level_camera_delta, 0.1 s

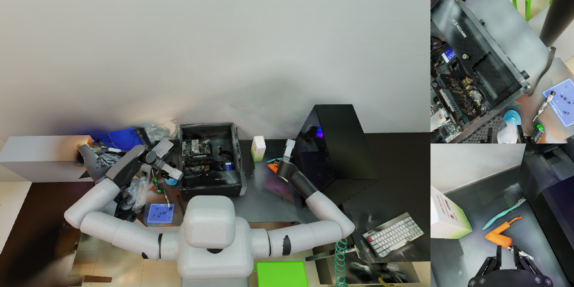R 398 1175 607, 23 81 53, 92 0 -40, 18. L -226 1115 508, 31 95 10, -51 25 -82, 43. Camera 1346, 0 85 53, 100 0 0

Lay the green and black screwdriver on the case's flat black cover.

R500500500500500500499 L471532491503516502501
